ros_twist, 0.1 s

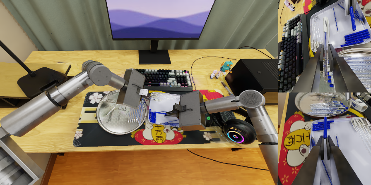R 538 -60 40, 15 70 -70, 98 -21 0, 4. L 615 28 68, 14 -66 -74, -90 22 -36, 8. Camera 287 71 567, 58 0 -81, 1 -100 0

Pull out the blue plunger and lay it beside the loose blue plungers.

right_twist: {linear: {x: -0.017, y: 0.039, z: -0.039}, angular: {x: 0.05, y: 0.04, z: 0.08}}
right_gripper: {position: 0.000}
left_twist: {linear: {x: 0.000, y: 0.000, z: 0.000}, angular: {x: 0.00, y: 0.00, z: 0.00}}
left_gripper: {position: 0.000}
